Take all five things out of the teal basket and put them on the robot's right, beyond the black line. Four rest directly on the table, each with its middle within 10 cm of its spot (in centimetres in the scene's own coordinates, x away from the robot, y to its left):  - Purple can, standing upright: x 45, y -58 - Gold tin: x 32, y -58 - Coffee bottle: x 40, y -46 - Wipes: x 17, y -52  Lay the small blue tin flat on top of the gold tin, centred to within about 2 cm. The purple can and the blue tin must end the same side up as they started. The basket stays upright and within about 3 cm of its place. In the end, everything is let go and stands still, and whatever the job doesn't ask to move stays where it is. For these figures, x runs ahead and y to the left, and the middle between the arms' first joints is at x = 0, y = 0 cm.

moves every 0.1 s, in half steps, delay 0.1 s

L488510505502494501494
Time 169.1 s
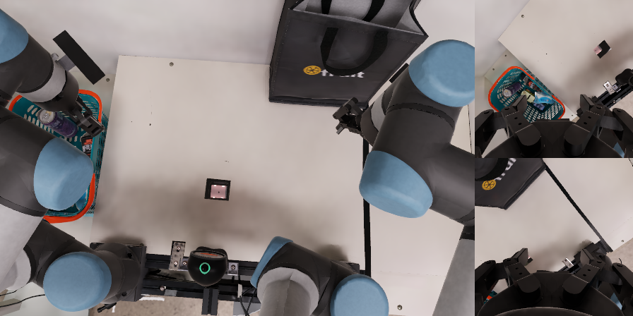C578 R562665291499600497569498428085 L429669310500600502567501426085

L477520508504486501494
L443550520510468503494
L413578531515452506490
L384606539521436506500
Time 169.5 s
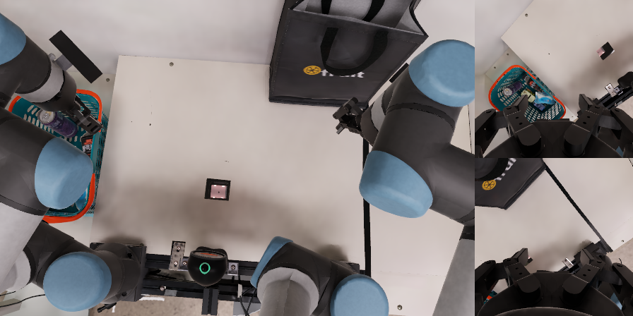C578 R562665291499600497569498428085 L427672311499600504571503430080

L363624546526424505500
L350636549530418504500
L341640551531414502500
L337644552533414501500
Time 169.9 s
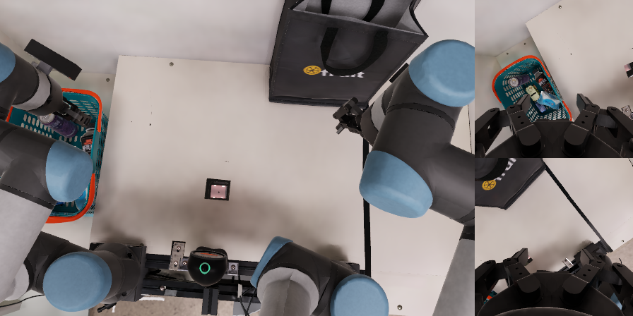C578 R562665291499600497569498428085 L412685317495599513588511454075

L337644552534414497500
L336646549535414495500
L336646549537414491500
L338646548538416489500
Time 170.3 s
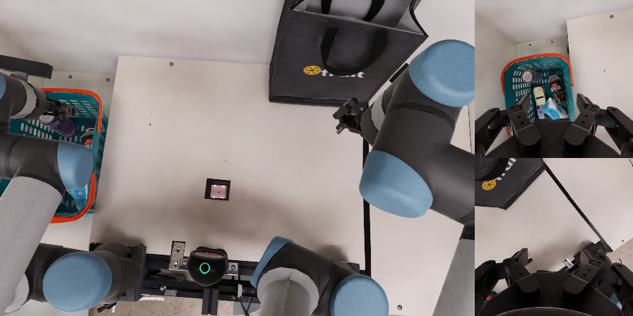C578 R562665291499600497569498428085 L393702325489596525599514490075

L339648546539416488500
L354652544535426487500
L367656541533434486500
L398648535523452490500
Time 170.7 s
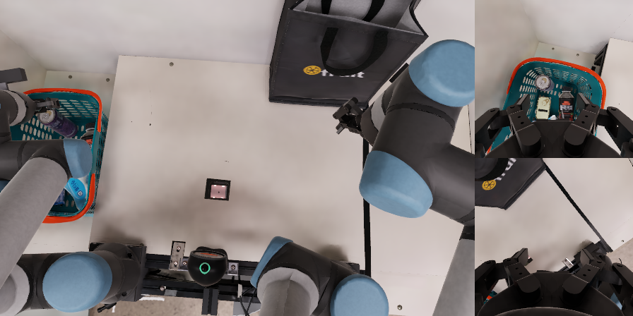C578 R562665291499600497569498428085 L374719332484592536596507526075

L424640529517466492500
L450614518510478494500
L470590511505488497500
L484560504502494499500
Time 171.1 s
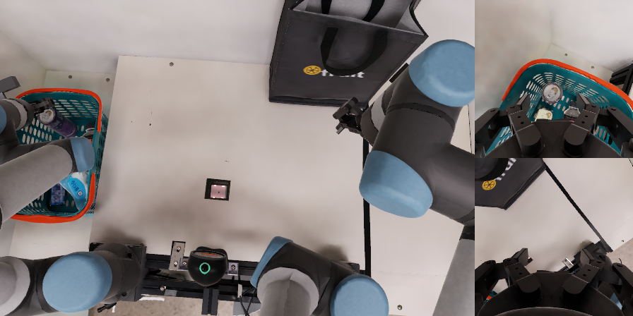C578 R562665291499600497569498428085 L364735336481589541591501542075

L492538500
L496522499
L499512498
L499508496
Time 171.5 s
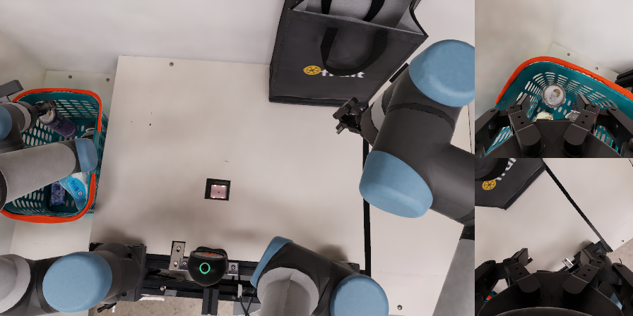C578 R562665291499600497569498428085 L362740337480589541590500543075

L499506496
L499504496
L499504496
L501502496
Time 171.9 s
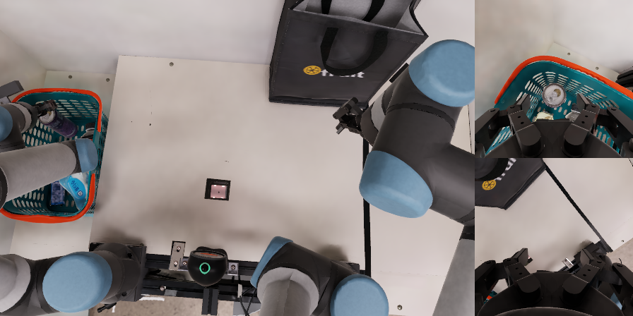C578 R562665291499600497569498428085 L362741337480589541590500543075

hold
hold
hold
hold
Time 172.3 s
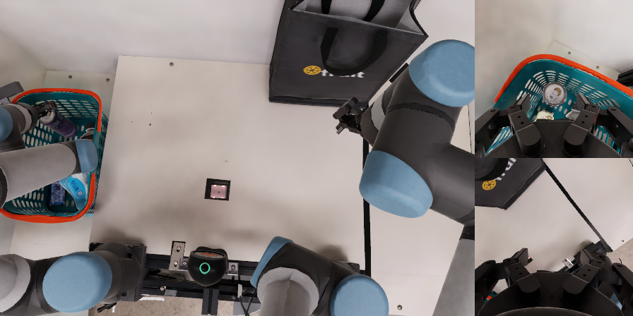C578 R562665291499600497569498428085 L362741336480589541590500543075

hold
L498510506
L498522508
L496552515
L492576521
L491588525
L491590525
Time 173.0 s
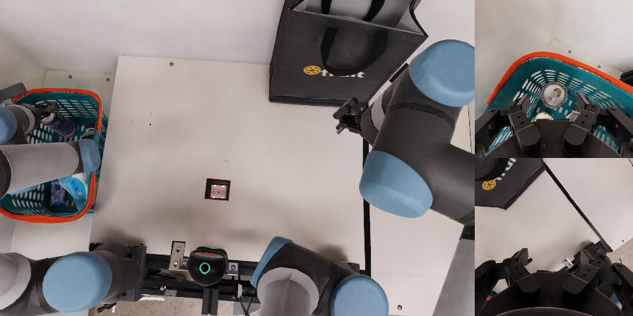C578 R562665291499600497569498428085 L362746338480589541590500543075

L492576521
L494560515
L495540511500500500460
L496524507500500500460
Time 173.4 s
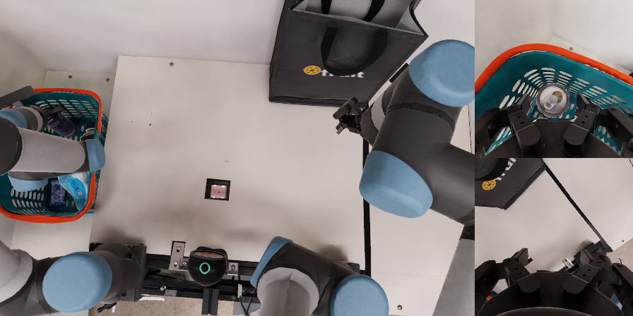C578 R562665291499600497569498428085 L361756340480589541590500543075

L497512505500500500460
L497506503
L498504501500500500460
L498502501500500500460
